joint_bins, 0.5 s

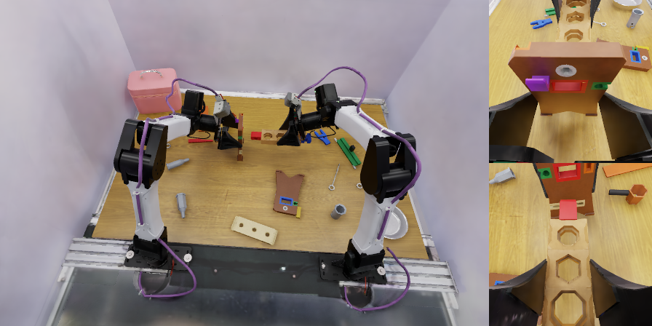R joints 13 115 92 -39 -62 -53, 402 -67 146, 1 91 -41, 99 -5 -9, 54. L joints -10 115 75 0 76 38, 409 75 130, 1 -99 -17, -100 -2 2, 82. Camera -171 36 843, 54 2 -84, 6 -100 2

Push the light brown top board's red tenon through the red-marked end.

129 129 131 124 128 127 38 128 128 128 129 128 127 119
